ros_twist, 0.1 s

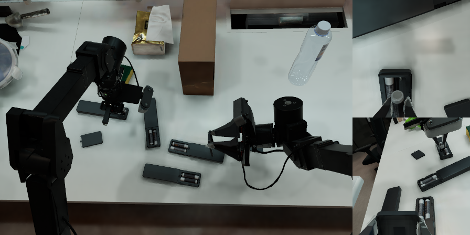R 301 -35 105, 2 98 -20, 92 -9 -37, 37. L 414 224 50, -2 1 -100, -99 17 2, 9. Camera -1 4 864, 43 7 -90, 3 -100 -6

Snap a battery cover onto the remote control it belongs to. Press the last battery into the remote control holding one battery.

right_twist: {linear: {x: 0.031, y: 0.060, z: 0.014}, angular: {x: 0.43, y: -0.76, z: 0.00}}
right_gripper: {position: 0.026}
left_twist: {linear: {x: 0.000, y: 0.000, z: 0.000}, angular: {x: 0.00, y: 0.00, z: 0.00}}
left_gripper: {position: 0.000}
